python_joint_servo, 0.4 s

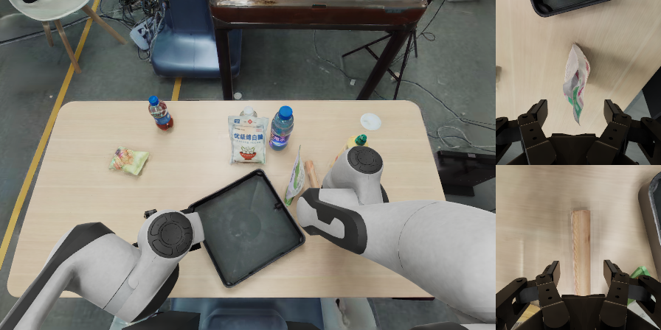R joints -9 13 9 -144 -5 157 126, 464 -246 61, 0 0 -100, -24 97 0, 54. L joints 9 -33 -33 -170 9 138 -4, 299 220 169, 6 39 -92, -91 -35 -21, 68. Camera 223 -32 895, 38 3 -92, 8 -100 -1
right.servo_j([-0.159, 0.230, 0.156, -2.515, -0.096, 2.740, 2.192])
right.gripper.move(0.054)
left.servo_j([0.162, -0.568, -0.577, -2.974, 0.150, 2.402, -0.067])
left.gripper.move(0.068)

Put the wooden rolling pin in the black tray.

right.servo_j([-0.147, 0.277, 0.143, -2.511, -0.120, 2.785, 2.212])
